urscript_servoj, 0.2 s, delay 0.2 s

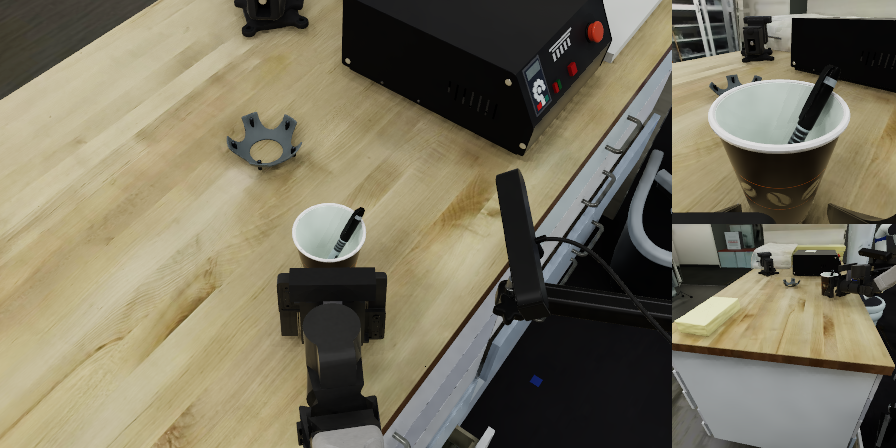R joints -22 124 77 37 8 1, 557 -249 16, 85 -49 -18, -50 -87 1, 74. Camera 134 4 786, 53 -32 -79, -51 -86 1
servoj([-0.3840, 2.1629, 1.3444, 0.6387, 0.1346, 0.0156])
rq_move(0)

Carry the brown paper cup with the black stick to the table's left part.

servoj([-0.3847, 2.2288, 1.4633, 0.5969, 0.1342, 0.0148])
